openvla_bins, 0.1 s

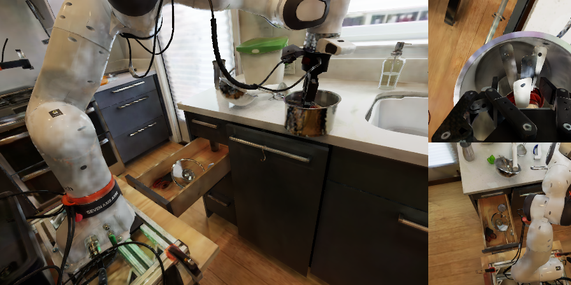R 301 -124 699, 1 84 55, 29 -53 80, 60. Camera 366, -13 -86 -50

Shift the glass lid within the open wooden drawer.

128 121 123 128 128 128 183
